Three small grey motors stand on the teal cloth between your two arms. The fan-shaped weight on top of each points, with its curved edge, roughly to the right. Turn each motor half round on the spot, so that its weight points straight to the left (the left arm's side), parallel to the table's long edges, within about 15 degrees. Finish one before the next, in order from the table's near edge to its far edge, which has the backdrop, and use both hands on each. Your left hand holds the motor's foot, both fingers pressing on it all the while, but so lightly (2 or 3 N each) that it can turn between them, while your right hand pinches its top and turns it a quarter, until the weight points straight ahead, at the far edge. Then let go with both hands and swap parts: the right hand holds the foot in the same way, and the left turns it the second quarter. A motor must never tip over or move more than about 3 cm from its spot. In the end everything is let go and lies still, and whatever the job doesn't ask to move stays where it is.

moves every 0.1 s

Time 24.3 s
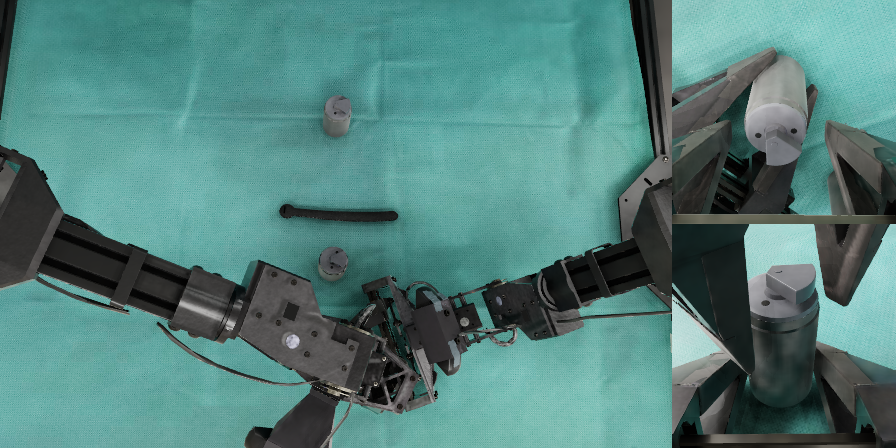C577 R504694250408523468467499594033 L509684253502600500411501545052

R503504504
R503504505
R503504505 L500500500500500500494
R503504505 L500499500500500500494
R503504505 L500499500500500500487
R503504505 L500499500500500500487
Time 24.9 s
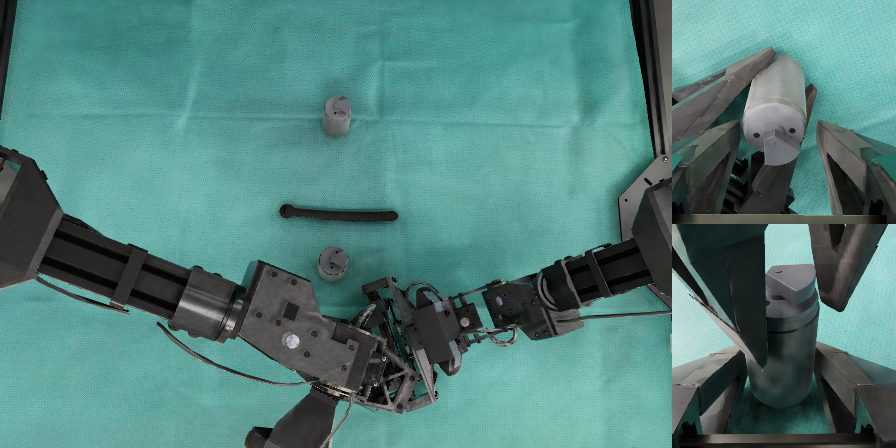C577 R504694250408523468467499594033 L509684253502600500411502545039

R503504504 L500500500500500500487
R502504505 L500500500500500500487
R501503504 L499500500500500500487
R501503503 L500500500500500500494
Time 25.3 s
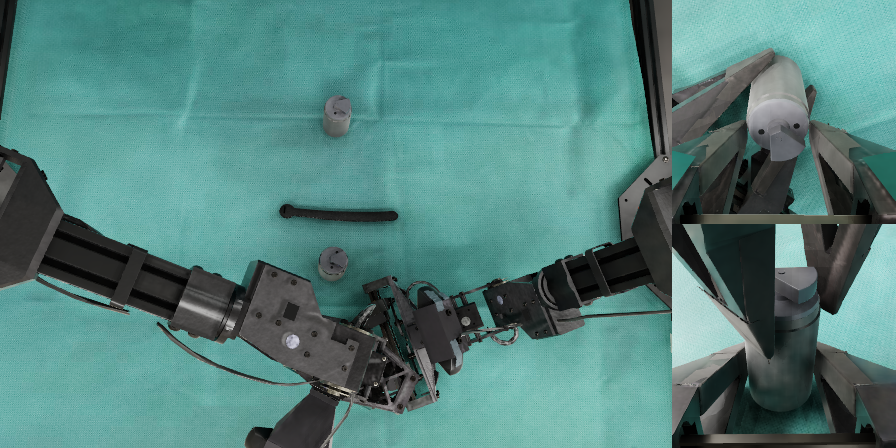C577 R504694250408523467466499594033 L509684253502600500411502545034

R501503503 L500499500500500500494
R501503503 L500499500500495500494
R501503504 L500500501500489500504
R501503503 L500500501500478501500
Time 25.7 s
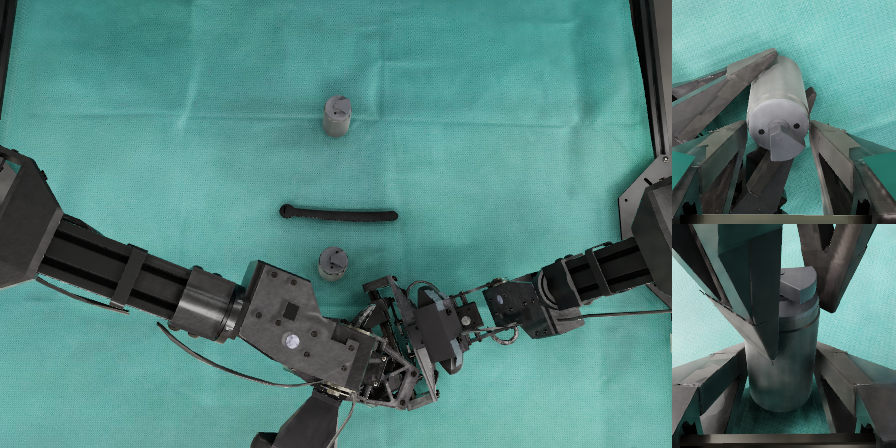C577 R504694250408523467466499594033 L509684253502600500406502535034

R501503503 L500500501500470500500
R501503502 L500500501500465500500
R502503501 L500501500499463500500
R501503502 L500501500499463500500
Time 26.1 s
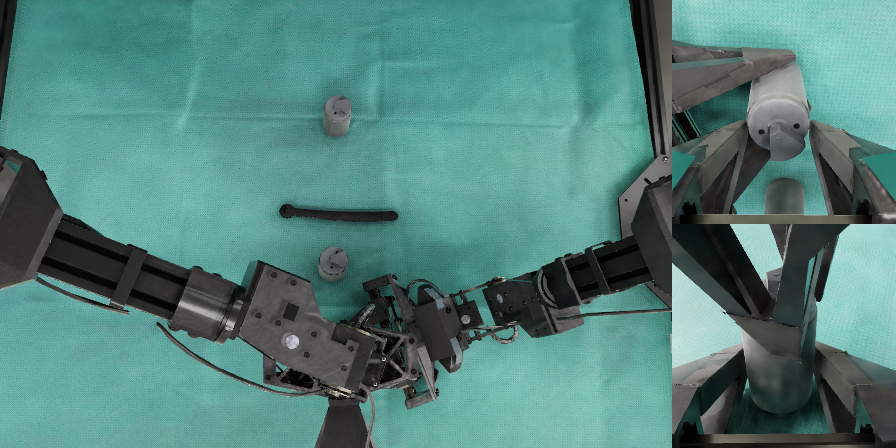C577 R504694251408523468467499594033 L509684254502600500400502490034

R502503501 L500501500499463501500
R501503500 L499501500499462501500
R501503501 L500501500499461501500
R502503500 L500501501500462500500
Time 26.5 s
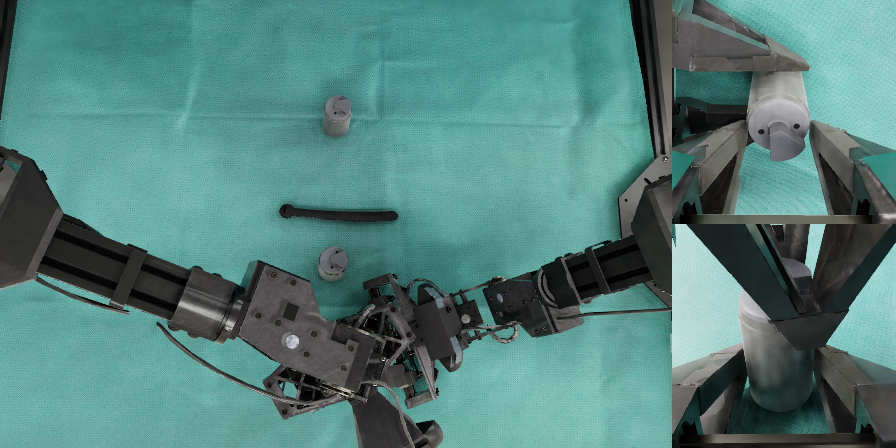C577 R504694251408523468467499594033 L508684254502600500414501449034

R502504501 L501501501500462500500
R502503500 L501500501500465500500
R502503500 L500501500500467500500
R502503500 L500501500500476500500
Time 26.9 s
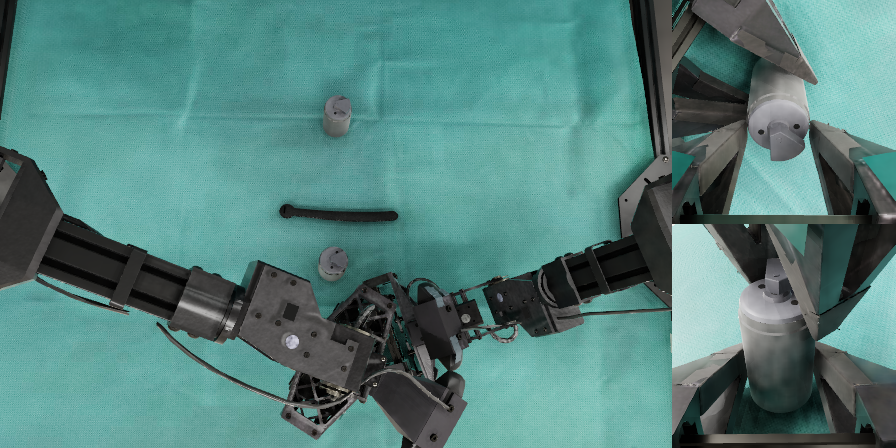C577 R504694251408523468467499594033 L507684255502600500451501413034

R501503499 L501501500500484500500
R501503499 L501501500500492500500
R502503499
R502504499
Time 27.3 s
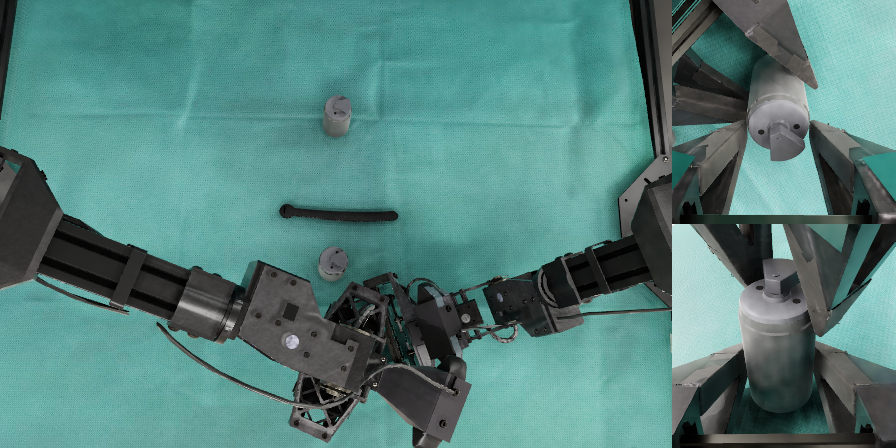C577 R504694251408523468467499595033 L507684255502600500460501408034

R502503499
R502503499 L501501501
R502503499
R502503499
R502503499
R501503499
R501503500
R502503500
R501503500
R501503500
R501503500500500499514 L501500500500500500514
R501503500500500499513 L501500501500500500511
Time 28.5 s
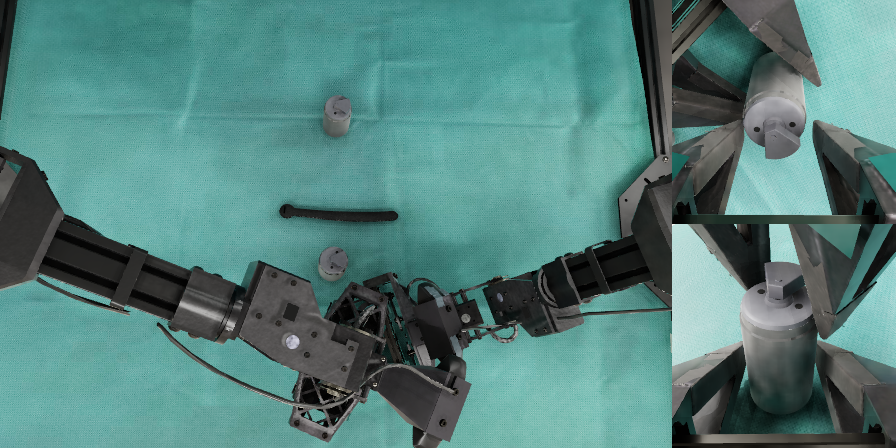C577 R504694251408523468467499594041 L507685255501600500460501408041

R501503500500500499507 L501499500500500500506
R501503500 L502499500
R501503500 L502499500
R501503500 L502498500
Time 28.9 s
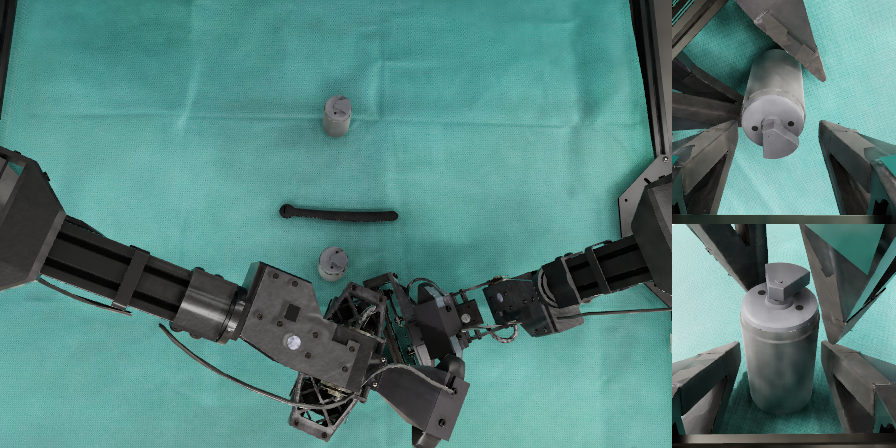C577 R504694251408523468467499594045 L507685255500600500460500408045

R502501500500500499521 L502495500500500498521
R504499501500500499521 L502493500499500498521
R507493502500500500512 L502486500498500495512
R509486502 L502480501498500493500
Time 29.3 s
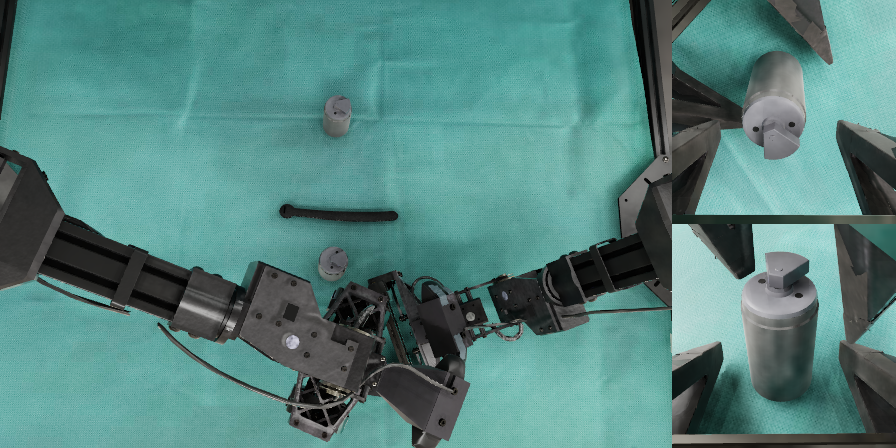C577 R506694252408524468467500595065 L507685255501600500460501408065

R512481504501500497500 L500471502494499486500
R514478505502500494500 L499465505491498481500
R516476506503500490500 L497464509487495475500
R516476506504500487500 L495465514485492472500
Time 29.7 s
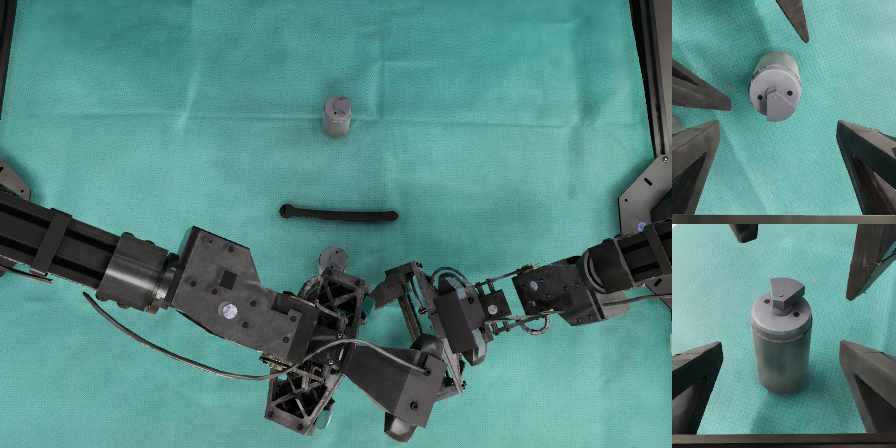C577 R510687253410531469467500594065 L506676255520598491462499407065

R517476508506501485500 L492472521484488471500
R516476509507501484500 L488479525484486471500
R512477513510500484500 L486491528485484472500
R509478516514498484500 L485499529486483474500
